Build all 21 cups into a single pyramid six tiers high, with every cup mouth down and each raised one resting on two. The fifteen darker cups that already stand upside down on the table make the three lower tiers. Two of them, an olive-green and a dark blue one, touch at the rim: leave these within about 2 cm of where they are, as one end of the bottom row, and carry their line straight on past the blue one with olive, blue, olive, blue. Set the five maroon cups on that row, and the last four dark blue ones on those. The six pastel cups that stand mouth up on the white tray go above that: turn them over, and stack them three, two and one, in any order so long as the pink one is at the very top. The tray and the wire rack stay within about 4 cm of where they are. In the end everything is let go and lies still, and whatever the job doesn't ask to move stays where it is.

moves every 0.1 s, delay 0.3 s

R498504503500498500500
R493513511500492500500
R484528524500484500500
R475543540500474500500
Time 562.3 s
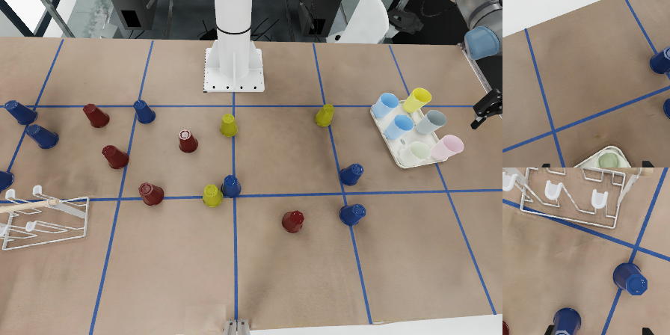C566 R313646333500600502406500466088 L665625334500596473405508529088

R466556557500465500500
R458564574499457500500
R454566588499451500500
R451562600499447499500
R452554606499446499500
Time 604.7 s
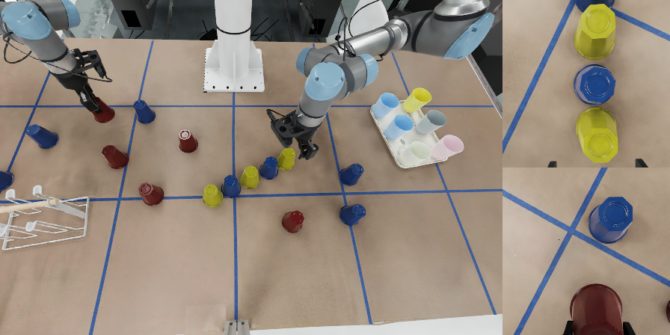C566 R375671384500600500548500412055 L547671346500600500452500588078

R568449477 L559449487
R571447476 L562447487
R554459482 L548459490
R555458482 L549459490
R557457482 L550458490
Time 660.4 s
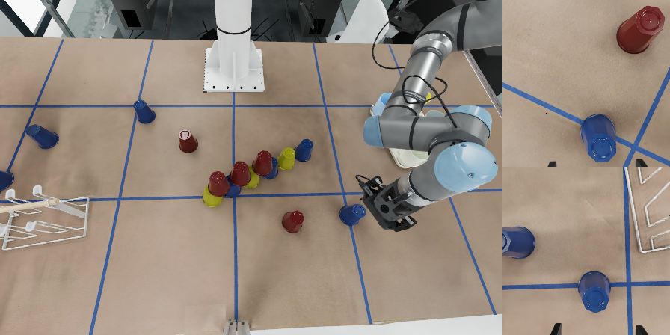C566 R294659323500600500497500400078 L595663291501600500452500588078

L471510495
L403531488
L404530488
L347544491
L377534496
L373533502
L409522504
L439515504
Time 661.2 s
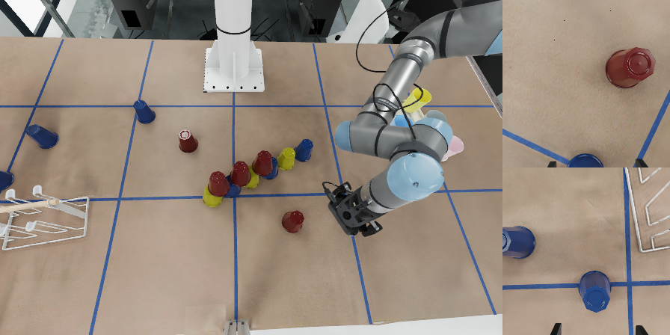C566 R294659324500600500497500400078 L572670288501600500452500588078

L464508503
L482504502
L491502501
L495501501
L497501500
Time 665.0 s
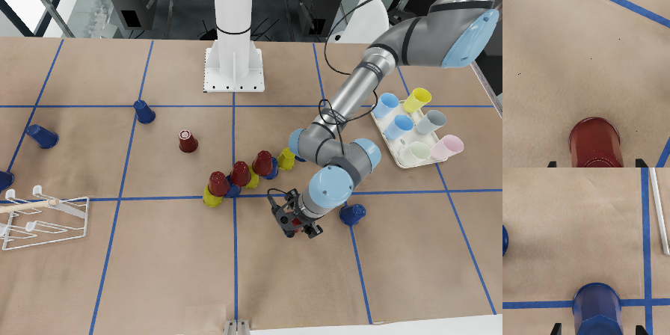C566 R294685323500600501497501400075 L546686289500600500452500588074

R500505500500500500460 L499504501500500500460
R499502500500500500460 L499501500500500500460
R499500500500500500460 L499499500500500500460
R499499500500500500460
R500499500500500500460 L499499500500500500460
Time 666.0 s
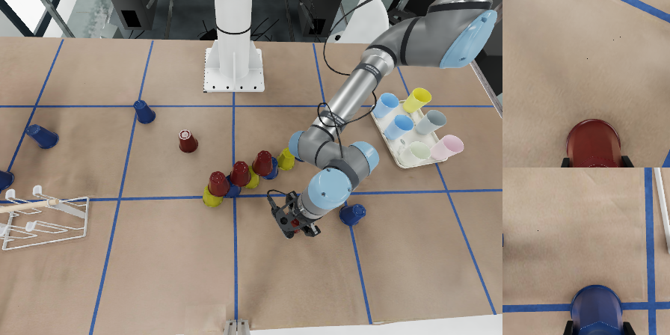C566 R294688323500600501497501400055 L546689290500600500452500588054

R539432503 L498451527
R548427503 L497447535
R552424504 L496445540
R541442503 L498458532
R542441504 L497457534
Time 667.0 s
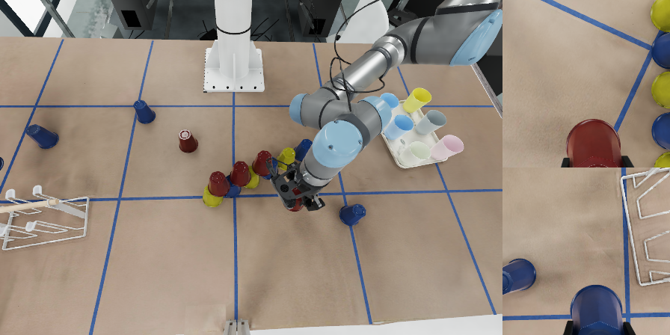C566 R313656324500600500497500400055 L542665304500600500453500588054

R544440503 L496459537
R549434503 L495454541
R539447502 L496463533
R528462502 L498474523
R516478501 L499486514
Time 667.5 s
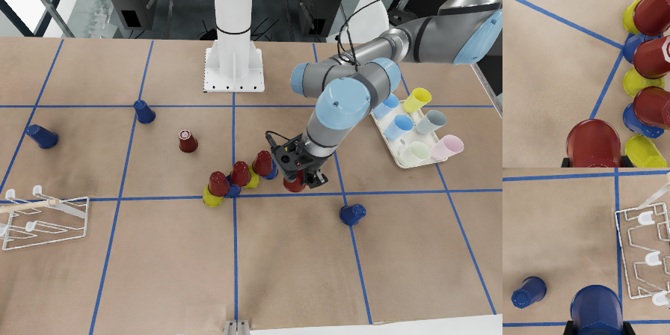C566 R327637324500600500497500400055 L541651315500600500453500588054

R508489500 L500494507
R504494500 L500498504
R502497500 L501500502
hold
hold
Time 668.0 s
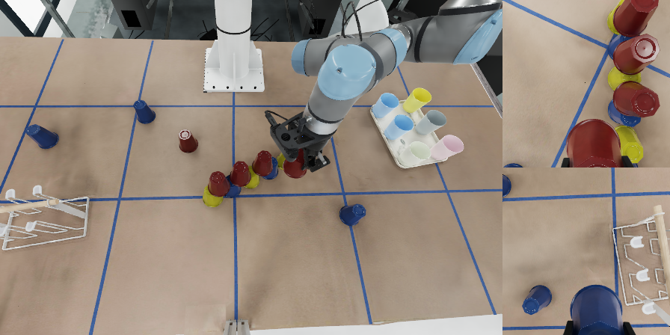C566 R335626324500600500497500400055 L540643322500600500453500588054

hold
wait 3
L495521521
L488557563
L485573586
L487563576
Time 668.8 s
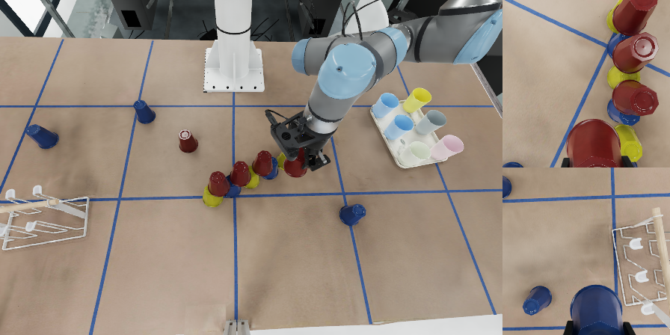C566 R336625324500600500498500400055 L540643322500600500452500588054

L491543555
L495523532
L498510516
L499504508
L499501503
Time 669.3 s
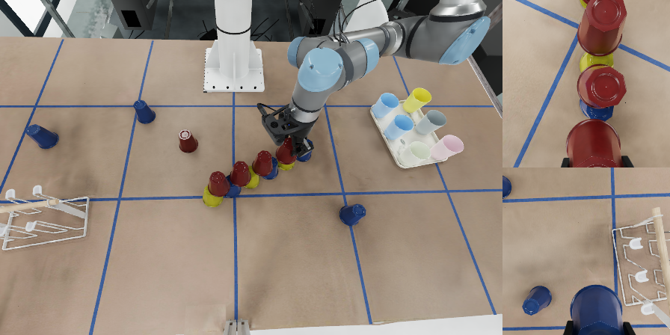C566 R336625324500600500498500400055 L538660341500600500452500588054

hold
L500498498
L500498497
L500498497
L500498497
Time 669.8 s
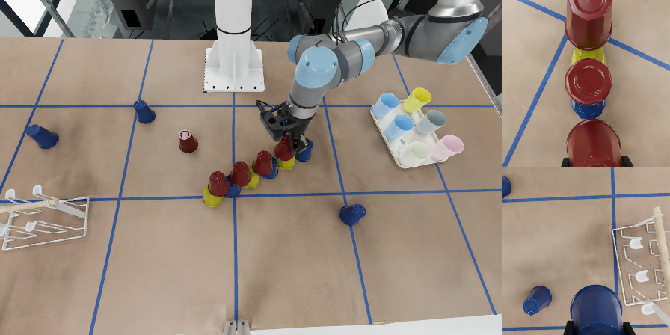C566 R336625324500600500497500400055 L537662345500600500452500588054

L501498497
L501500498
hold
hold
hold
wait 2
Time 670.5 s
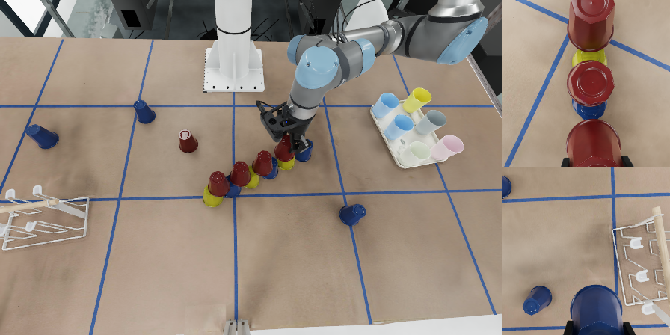C566 R336625324500600500497500400055 L537662344500600500452500588054

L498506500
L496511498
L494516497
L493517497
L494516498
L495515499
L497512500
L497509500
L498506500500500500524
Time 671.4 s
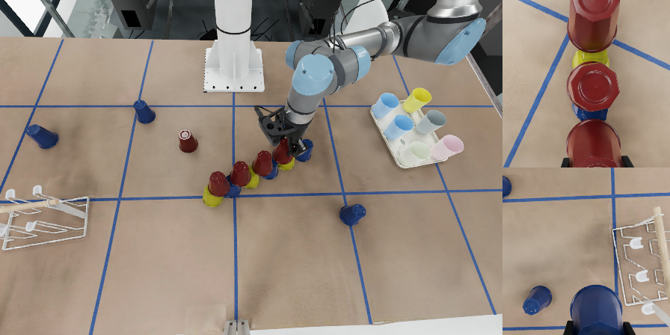C566 R336626324500600500497500400055 L536666343500600500452500588054

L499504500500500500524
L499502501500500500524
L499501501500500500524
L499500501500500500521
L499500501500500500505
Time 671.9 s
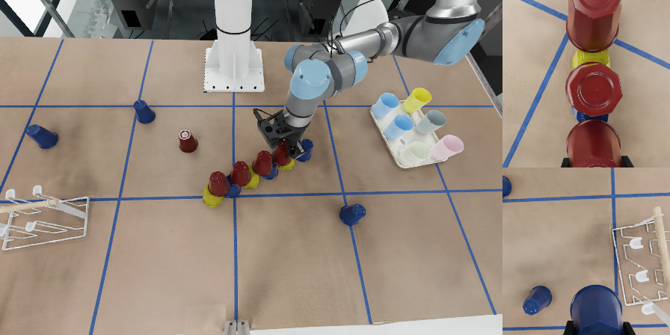C566 R336626324500600500497500400055 L536668343500600500452500588055

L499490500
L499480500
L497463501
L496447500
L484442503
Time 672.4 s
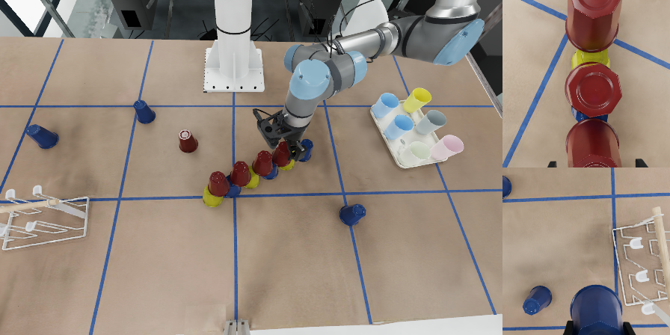C566 R336625324500600500497500400055 L536668343500600500452500588078

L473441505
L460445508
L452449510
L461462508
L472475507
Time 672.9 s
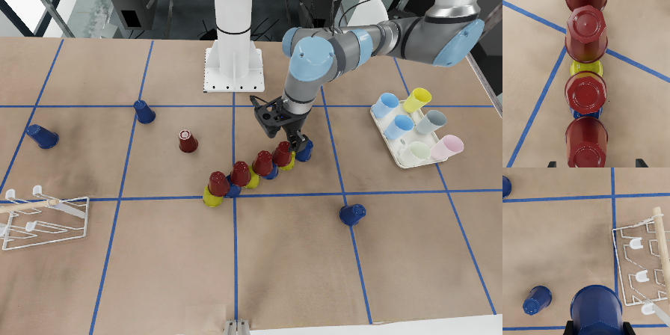C566 R336625324500600500497500400055 L532655344500600500452500588078

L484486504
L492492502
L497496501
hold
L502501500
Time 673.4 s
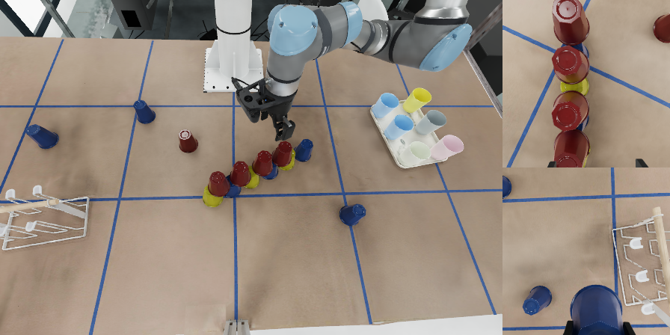C566 R336625324500600500497500400055 L521644346500600500452500588078

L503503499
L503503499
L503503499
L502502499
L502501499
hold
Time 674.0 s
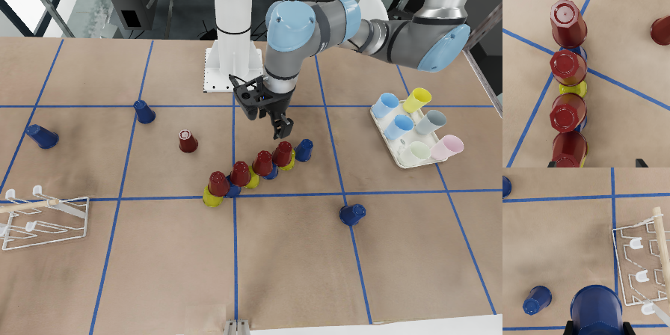C566 R336625324500600500497500400055 L520643346500600500452500588078

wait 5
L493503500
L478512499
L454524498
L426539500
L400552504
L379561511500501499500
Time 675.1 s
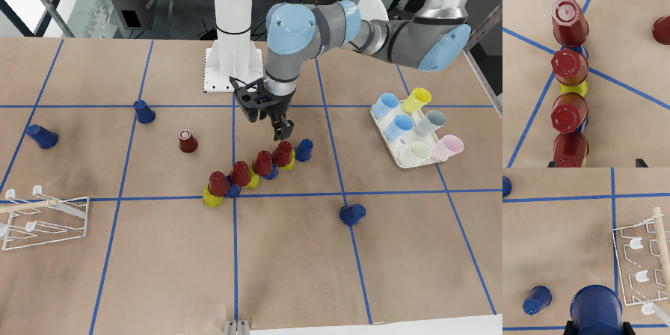C566 R336625324500600500497500400055 L520645346500600500452500588078

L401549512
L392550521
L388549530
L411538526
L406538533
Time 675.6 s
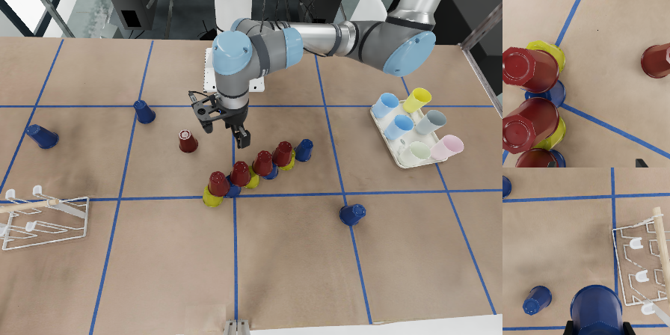C566 R336625324500600500497500400055 L492659347501600500452500588078

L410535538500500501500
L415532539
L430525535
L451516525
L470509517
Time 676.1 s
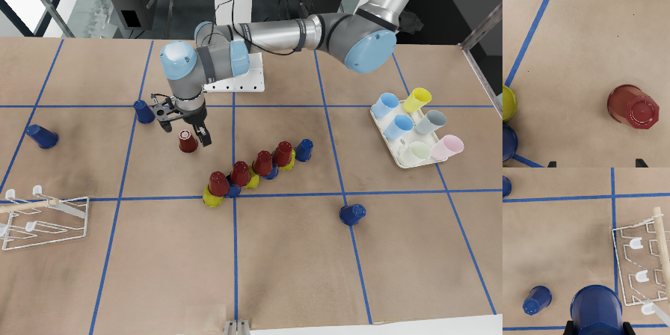C566 R336625324500600500497500400055 L464671356501600500453501588078

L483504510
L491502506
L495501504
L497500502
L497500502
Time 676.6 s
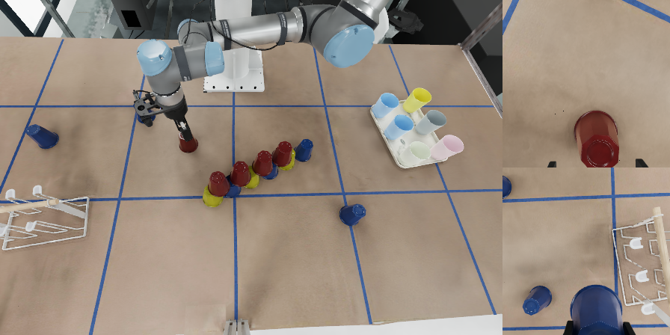C566 R336625324500600500497500400055 L451677363501600500453500588078

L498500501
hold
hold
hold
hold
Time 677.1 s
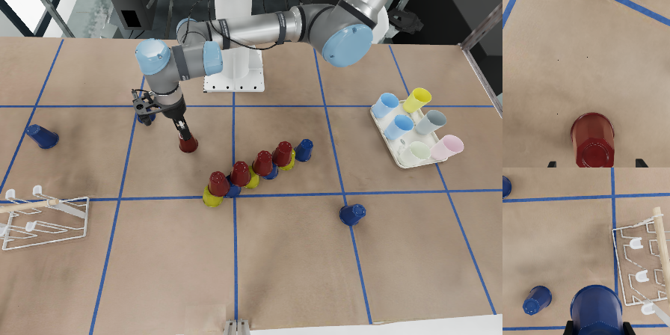C566 R336625324500600500497500400055 L450677364501600500453500588078

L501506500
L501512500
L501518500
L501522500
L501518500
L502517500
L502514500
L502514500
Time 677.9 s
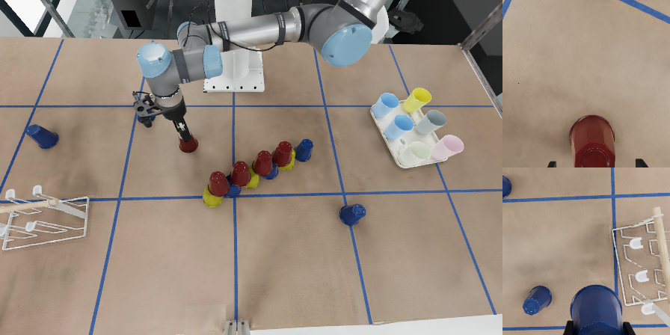C566 R336625324500600500497500400055 L449680364500600500453500588078

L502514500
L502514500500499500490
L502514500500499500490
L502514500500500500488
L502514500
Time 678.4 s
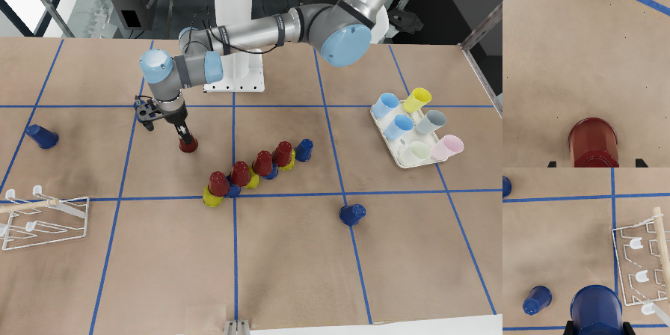C566 R336625324500600500497500400055 L449684364500600500453500588078

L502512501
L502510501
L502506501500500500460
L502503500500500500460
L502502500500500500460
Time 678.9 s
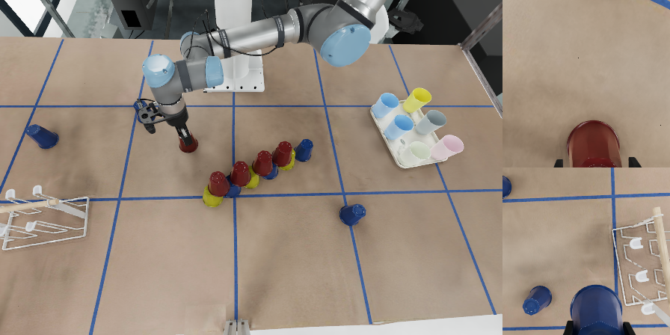C566 R336625324500600500497500400055 L449687364500600500452500588066

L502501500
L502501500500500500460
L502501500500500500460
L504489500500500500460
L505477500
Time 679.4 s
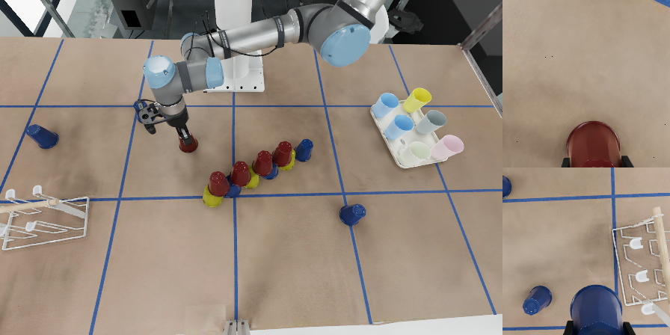C566 R336625324500600500497500400055 L449688364500600500453500588054

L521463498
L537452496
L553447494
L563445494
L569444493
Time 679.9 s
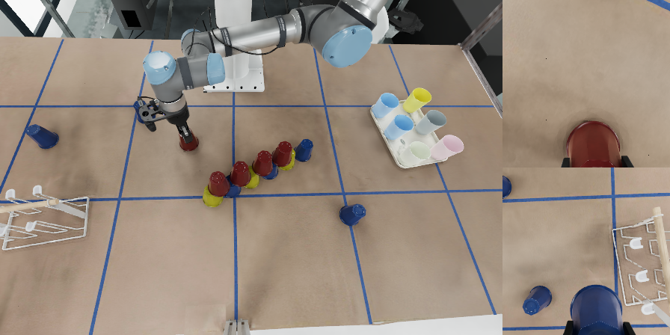C566 R336625324500600500497500400055 L451684364500600500453500588054

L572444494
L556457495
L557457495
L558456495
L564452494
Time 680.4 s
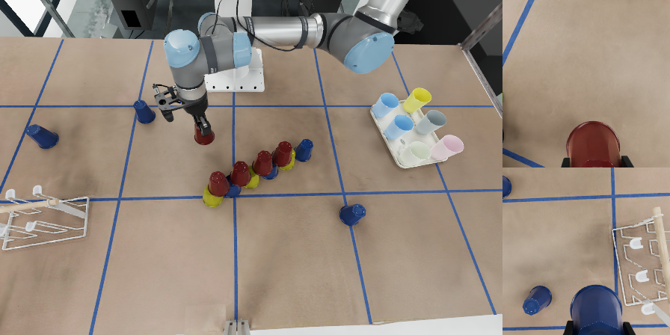C566 R336625324500600500497500400055 L469668362500600500453500588054

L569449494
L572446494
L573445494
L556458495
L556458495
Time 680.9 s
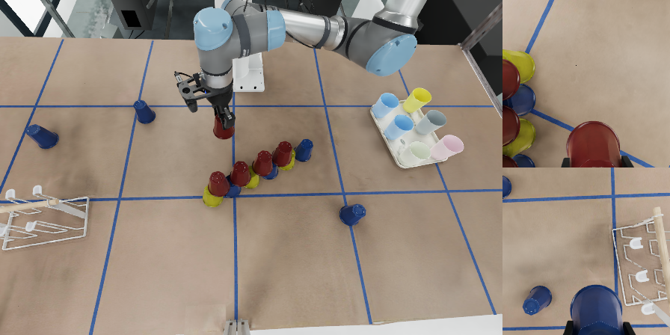C566 R336625324500600500497500400055 L487654360500600500453500588054

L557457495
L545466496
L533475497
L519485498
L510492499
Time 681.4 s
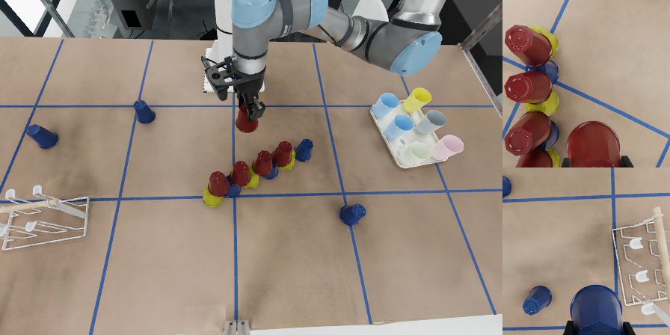C566 R336625324500600500497500400055 L506641358500600500453500588054

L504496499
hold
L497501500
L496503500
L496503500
